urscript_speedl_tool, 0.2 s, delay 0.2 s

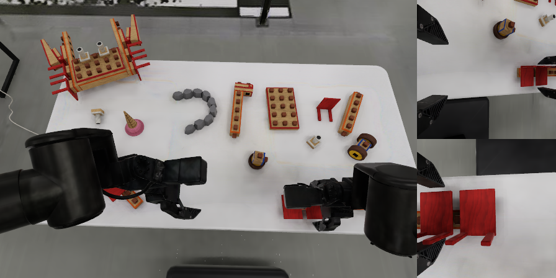R 301 715 90, 5 100 0, -1 0 100, 79. L -27 622 113, 50 86 -1, -1 0 -100, 79. Camera 740, 0 92 39, 100 0 0

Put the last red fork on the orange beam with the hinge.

speedl(in_tool([0.004, 0.008, -0.103, -0.02, 0.01, -0.01]), a=5) # right
rq_move(59) # right
speedl(in_tool([0.000, 0.000, 0.000, 0.00, 0.00, 0.00]), a=5) # left
rq_move(58) # left
